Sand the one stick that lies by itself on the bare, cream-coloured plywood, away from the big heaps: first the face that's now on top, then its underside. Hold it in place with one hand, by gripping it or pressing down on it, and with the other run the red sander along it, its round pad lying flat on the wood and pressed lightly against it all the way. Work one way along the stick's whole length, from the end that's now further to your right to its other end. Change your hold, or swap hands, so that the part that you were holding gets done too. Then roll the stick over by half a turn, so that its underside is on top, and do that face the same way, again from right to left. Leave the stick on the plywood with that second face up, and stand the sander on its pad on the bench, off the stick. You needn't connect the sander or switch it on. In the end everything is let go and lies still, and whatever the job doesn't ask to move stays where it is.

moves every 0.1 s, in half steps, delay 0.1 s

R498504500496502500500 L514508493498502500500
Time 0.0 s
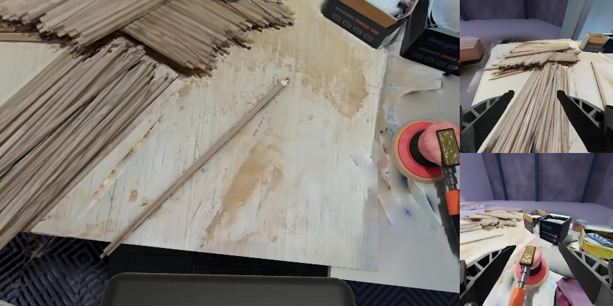C578 R597663287466526590594502535082e558639177 L397659294533557576592500461083e430645190

R496506502492506498500 L527516487496506502500
R488514503482512497500 L561534471494512504500e519470445
R482520505474518495500 L586548457490516507500e528454426
R478520505472520495500 L605562442484518507500
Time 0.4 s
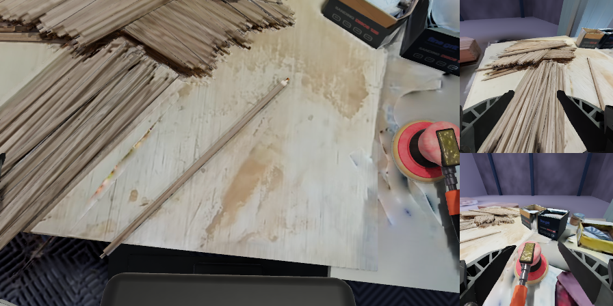C578 R596665287473536589596504528082e556638175 L405663291535559573590501456083e433642184

R476520505470520496500 L609562442486520507500
R476520505468520496500 L611560444488520505500e539444438
R474518507470518494500 L609560444486518505500e531438438
R474518507470518494500 L613564438484520507500
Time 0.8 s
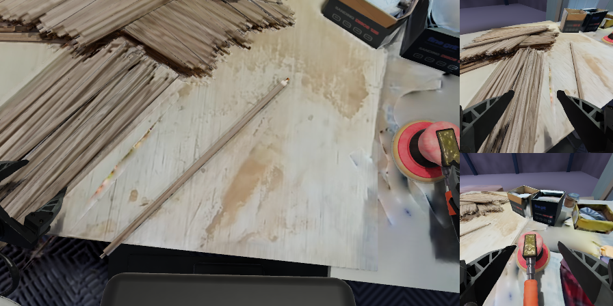C578 R593670288488557581599505511082e552637173 L426675281540567562583502444083e441633172

R472520507470520496500 L613560440486520507500
R474516509472518495500 L607556444488520505500
R475514511474516495500 L601552449488518505500
R483508511482512497500 L574536464492512502500
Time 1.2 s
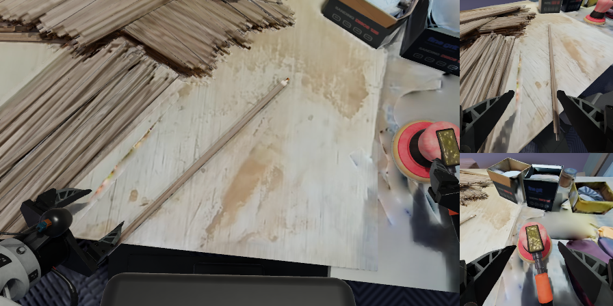C578 R590675288502574567600502495082e552638174 L447688269544575550574502433083e447624165

R485504511496504496500 L553520475494508500500
R494506502e504496496 L523510489
R494502502e510492493 L510502495
hold
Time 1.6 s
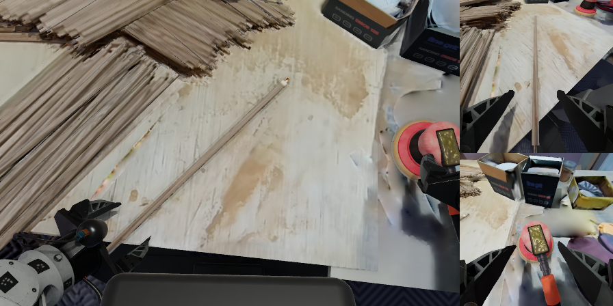C578 R588676290506577564600499491082e552640176 L456692265546577545570500429083e450621163

hold
hold
hold
R500508504 L502504502502500500460
R501518510 L504508504502500500460
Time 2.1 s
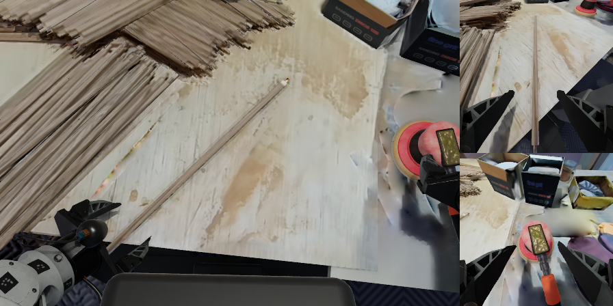C578 R587677290506577563600499491082e553640176 L456692265545577545571500429077e450621163

R503538522496502502500 L508518508500500500462
R504552530496502502500 L513524513500500498481
R502556538 L517528515500500498492
R502556540 L515530515
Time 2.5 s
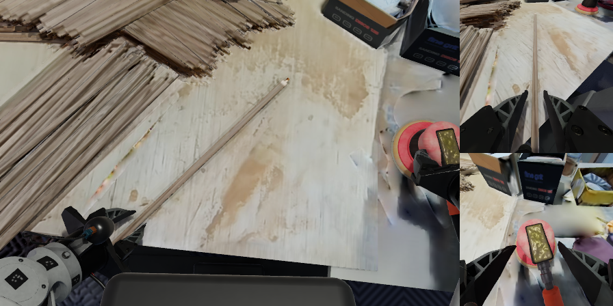C578 R588685294506578562600500490082e554643180 L458695267546576546571500429033e450623164

R502542532 L513520511
R501528520 L507514510
R501512510 L502508504
R500504504 L500504502
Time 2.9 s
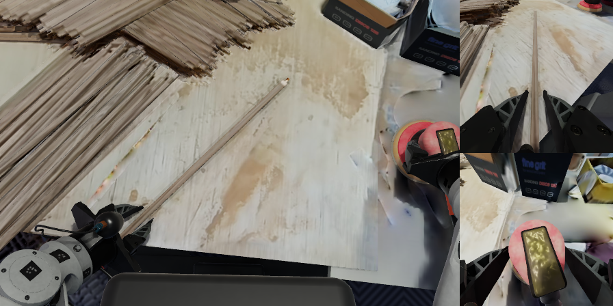C578 R588692299506579562600500490082e555646185 L460699269546576546571500429033e450625166

hold
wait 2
L500504500
L500508500
L500508500
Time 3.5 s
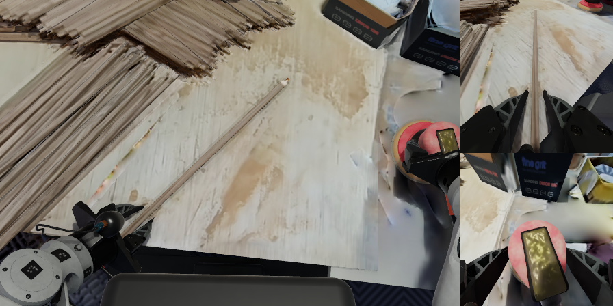C578 R588692300506578562600500490082e555646185 L460700269546576546571500429033e450626166

L500506500
L500500500
hold
hold
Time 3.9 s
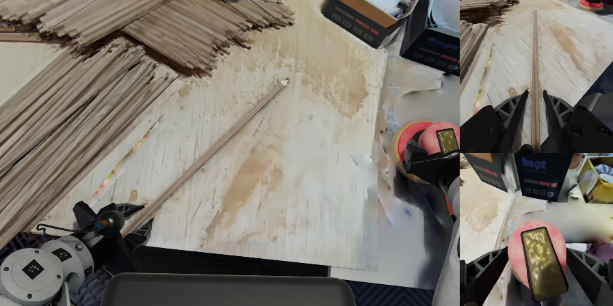C578 R588692300506578562600500490082e555646185 L460700269546576546571500429032e450626166

hold
R500500500498500500460 L500500500500500500468
R500500500498500500460 L500500500500500500468
R500500500500500500460 L500500500500500500481
R500500500500500500460 L500500500500500500490
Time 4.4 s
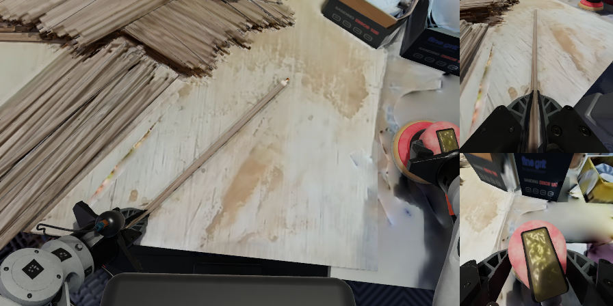C578 R588692300506579561600500491064e555646186 L460700269546576546571500429011e450626166

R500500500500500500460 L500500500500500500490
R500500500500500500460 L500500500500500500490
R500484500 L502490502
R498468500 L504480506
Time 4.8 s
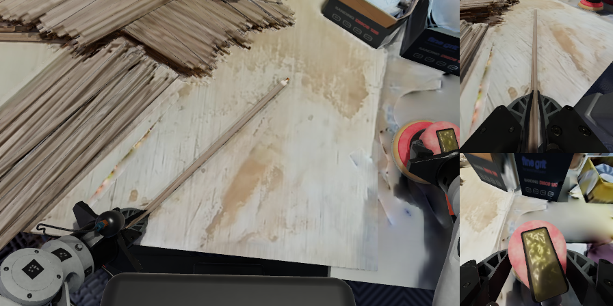C578 R588692299506579561600500490064e556646185 L460700269546576546571500429011e449626167

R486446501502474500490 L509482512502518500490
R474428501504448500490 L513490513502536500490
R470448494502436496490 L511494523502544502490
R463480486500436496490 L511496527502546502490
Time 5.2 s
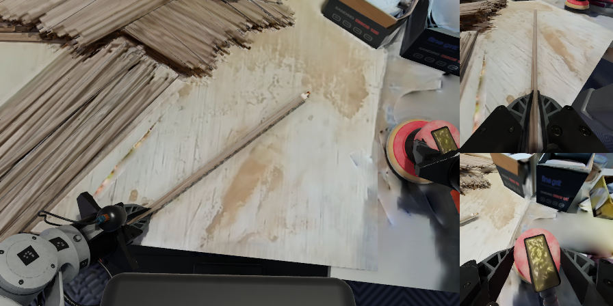C578 R584682300491578562599501514063e568640183 L462697270553576537558499419011e442630170

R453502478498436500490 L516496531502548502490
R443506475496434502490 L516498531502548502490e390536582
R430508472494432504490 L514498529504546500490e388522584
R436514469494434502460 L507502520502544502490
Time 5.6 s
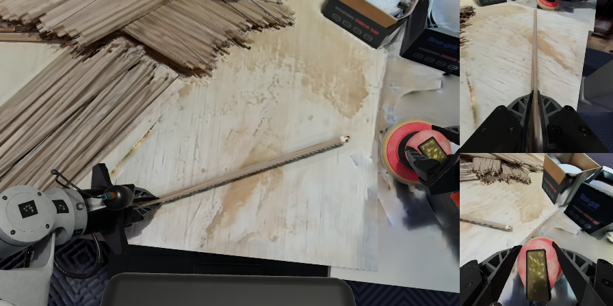C578 R572679297461578550578498563048e588629186 L466697275563576515525499403011e423639185

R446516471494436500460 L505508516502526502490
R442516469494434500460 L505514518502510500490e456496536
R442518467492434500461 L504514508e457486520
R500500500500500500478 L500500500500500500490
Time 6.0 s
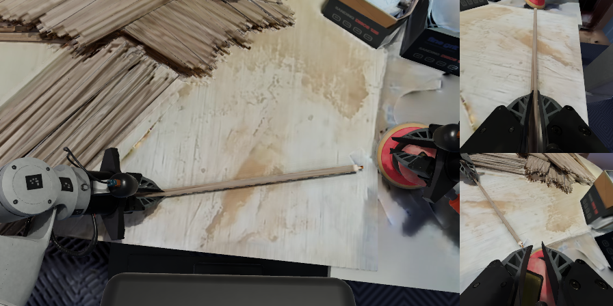C578 R563680293445578530546498589012e599623193 L467699277564576509514500401011e413640194

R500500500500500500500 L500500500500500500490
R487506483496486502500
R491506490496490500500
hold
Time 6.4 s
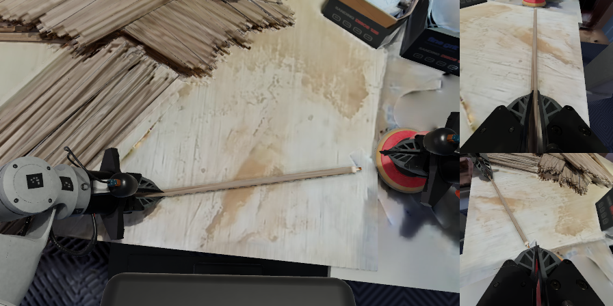C578 R561681292443578526540499592000e601622196 L467699277564577508514500401011e410639195

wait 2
R498490498500500500540 L500502502
R498478498500500500540 L502504502
R510464497500508500540
R522456495500518500540 Le472486509
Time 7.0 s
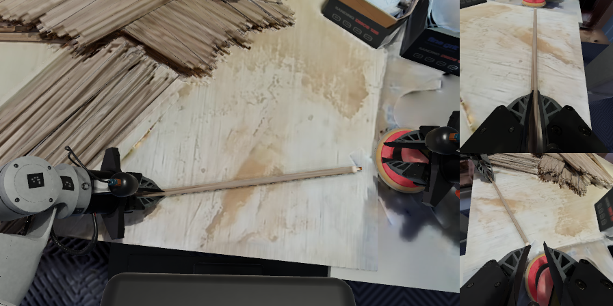C578 R561678292444578526541499591036e600621195 L467700277564576508513500401011e410639195

R536470492500534500539e477494451 Le466482510
R546486492498546500525e461500438 L496502496
R551498485496552500509
R551498487500552500500
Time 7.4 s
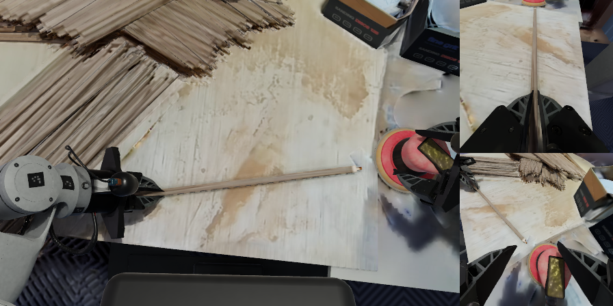C578 R569673291452579539564500577080e595622186 L467700278564577508513500401011e407637196

R555508487500546500500
R561516485500542500500 Le478486507
R549516487500530500500 Le478486507
R532514490500518500500
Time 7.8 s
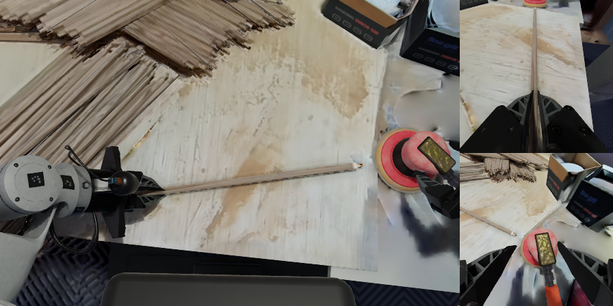C578 R580675288467579552584500554081e584625177 L467700278564576509514500401011e405637197

R516506497500508500500
R508502498
R504500500
hold
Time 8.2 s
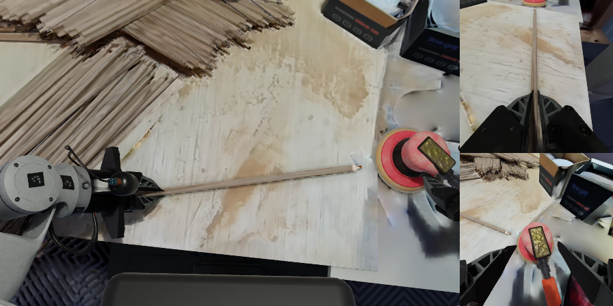C578 R583676288470579554587500549081e582625175 L467700278564576508513500401011e404636197

hold
hold
hold
R498506502
R496512504
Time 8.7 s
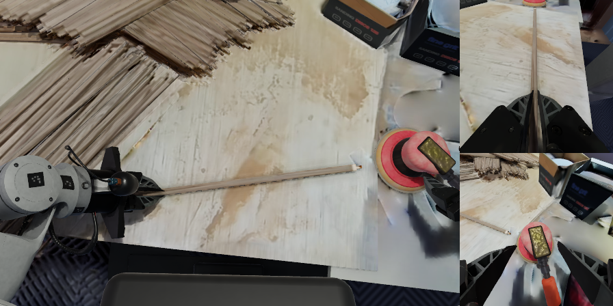C578 R583677287470579554587500549081e582626176 L467700278564576508513500401011e404636197

R493528512500498504500
R491538519500498506500
R487546523
R483546525500498504500
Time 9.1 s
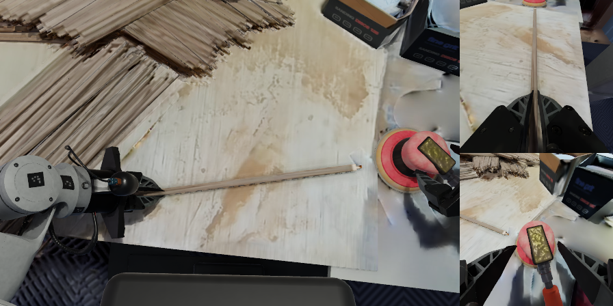C578 R582682290467578554587502549081e582628178 L467700278564576508513500401011e404636197

R481542525
R483540527
R485528521
R489518513
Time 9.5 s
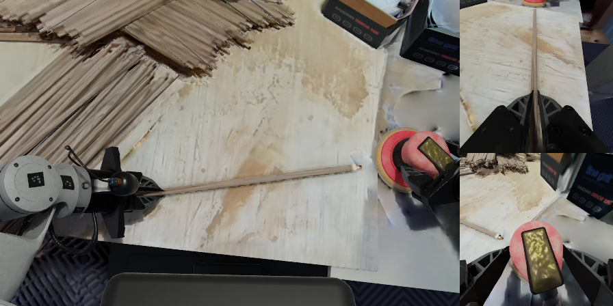C578 R578691295466577553587504550081e583632182 L467700278564576508513500401011e404636197

R496508506
R498502502
hold
hold
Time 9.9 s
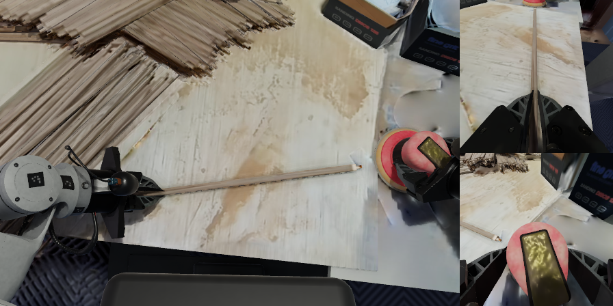C578 R578692296466577553587504550081e583632183 L467700278564576508513500401011e404636197

R500500502500500500460
R500500502500500500460
R500500500500500500460
R500500500500500500460
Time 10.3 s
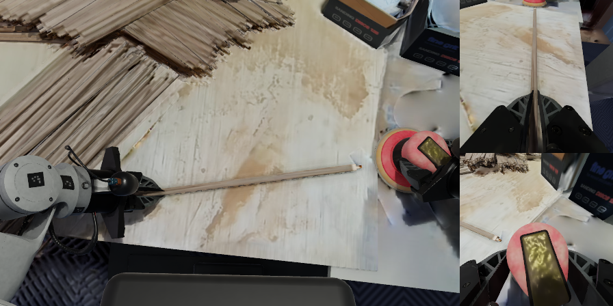C578 R578692296466577554587504550064e583633184 L467700278564576508513500401011e404636197

R500500500500500500460
R500500500500500500460
R500488500500500496490
R500476500
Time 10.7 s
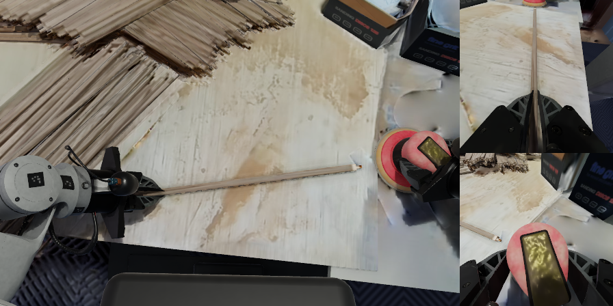C578 R578692296466577553587504550064e583632184 L467700278564576508513500401011e404636197

R500464502500498494490
R500456506502498492490
R498470506504498496490
R496484506
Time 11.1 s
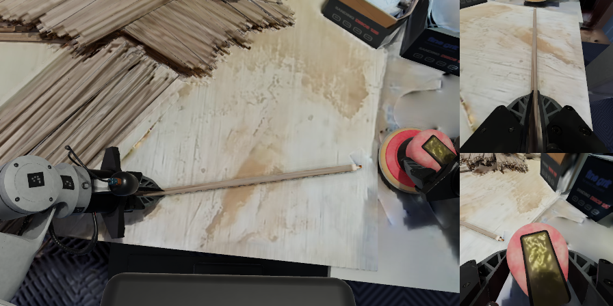C578 R578687295469580552587501550064e584631183 L467700278564576508513500401011e404636197

R498492504
R498492504
R498492504
R498492504
R498494504
R498496502
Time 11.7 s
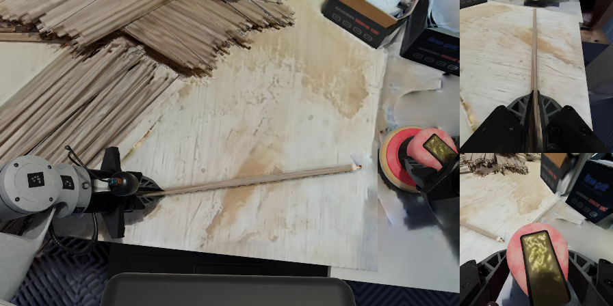C578 R578686296469579553587501550064e584631183 L467700278564576508513500401011e404636197

hold
hold
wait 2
R492500498500492500490
R484500497500482500490
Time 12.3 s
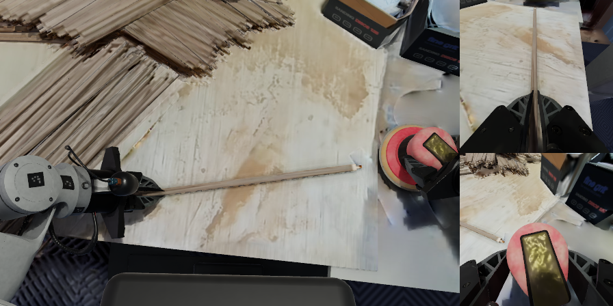C578 R578686296468579553586500551064e585630183 L467700278564576508513500401011e404636197

R467502490498464498490
R451504485498448498490
R443504481498438500490
R443504483498436500490
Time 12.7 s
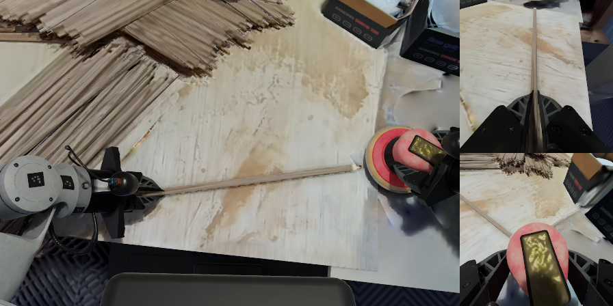C578 R569685294454579542567500574064e592626188 L467700278564576508513500401011e404636197

R443504483498436500490
R443504483498436500490
R447504485500440498490
R453504488500442498490
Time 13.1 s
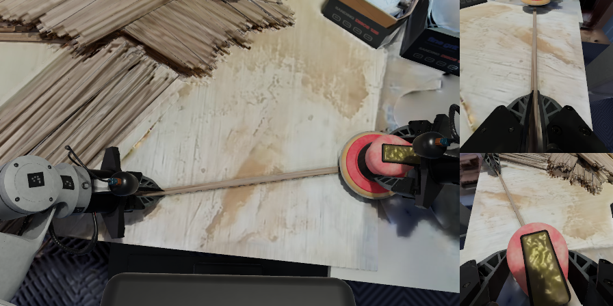C578 R557685290440579516527500596064e603621201 L467700278564576508513500401011e404636197

R470512494498464500490e529474563
R486520499498486500490e518480537
R498522496
R500516498
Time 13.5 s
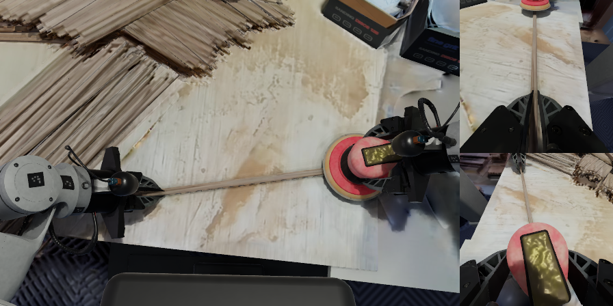C578 R551687289438578502505501600064e608618211 L467700278564576508513500401011e404636197

R504512502
R502510502e506488506
R502506500e506488506
R504504500
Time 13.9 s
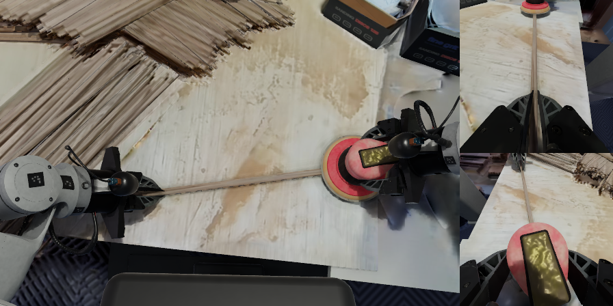C578 R551689289438578502505501600064e608617212 L467700278564576508513500401011e404636197

R504504500
R504504500
R504502500
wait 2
R496506498500498498490
R486512497
R480510497500496500490
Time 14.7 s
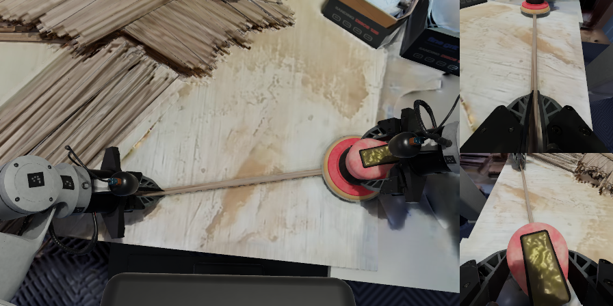C578 R551689289439579502504500600064e609617213 L467700278564576508513500401011e404636197

R478508493
R475510489498496500490
R472508492498494502490
R469510488498492500490
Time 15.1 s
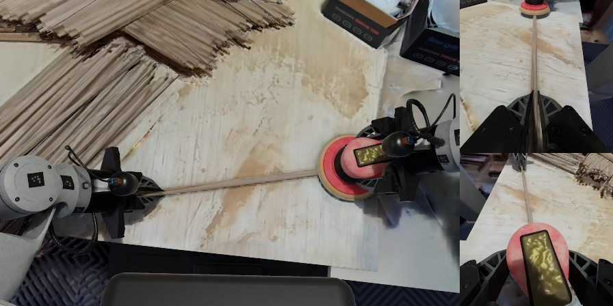C578 R549689289439579501502500600064e609618214 L467700278564576508513500401011e404636197

R465506488498494502490e499504512
R459506488498492504490e499506512
R443514485498490502490e495514518
R445506483498492504490
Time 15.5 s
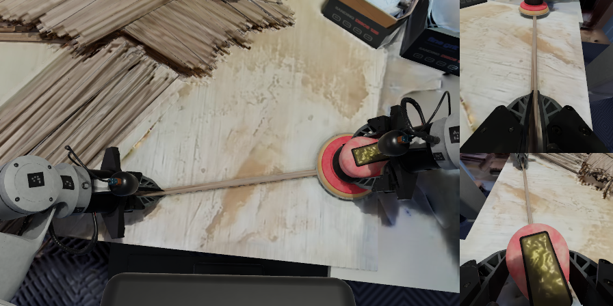C578 R545690289439579500499500600063e609618215 L467700278564576508513500401011e404636197

R473504489498496500490
R476504491498494500490
R476504491498494502490
R475504489498494502490
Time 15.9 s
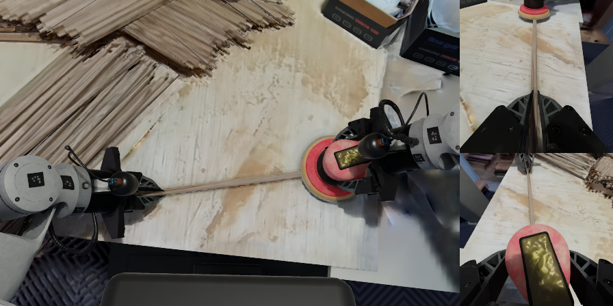C578 R540690288439579497495500600063e608620217 L467700278564576508513500401011e404636197

R475504489
R465506488498492500490
R459504488498492502490e495510514
R471504490e499504512
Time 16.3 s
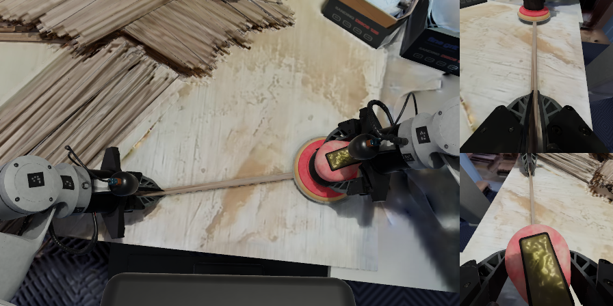C578 R536690287439579495492500600064e607622219 L467700278564576508513500401011e404636197

R475504489498496500490
R477504491500494500490
R476502491500494502490
R475502489498494502490
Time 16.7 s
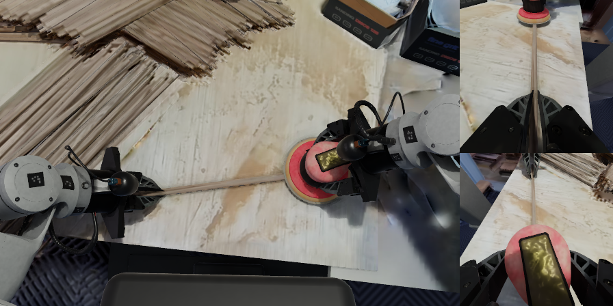C578 R531690287439579494489499599064e606623221 L467700278564576508513500401011e404636197

R471504490498494500490
R467504490e495508514
R469504490498494502490e497504514
R465506490498494500490e495506518
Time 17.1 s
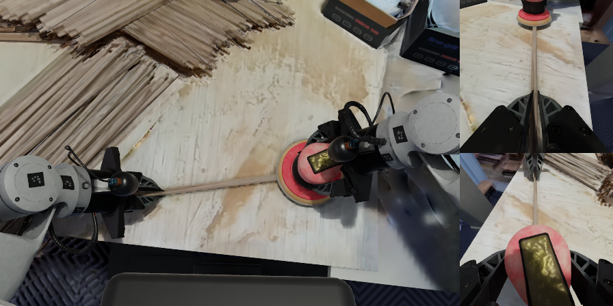C578 R529690286439579492487500599064e605625222 L467700278564576508513500401011e404636197

R465504488498494500490
R472504492500494500490
R472502492500494502490
R473502489
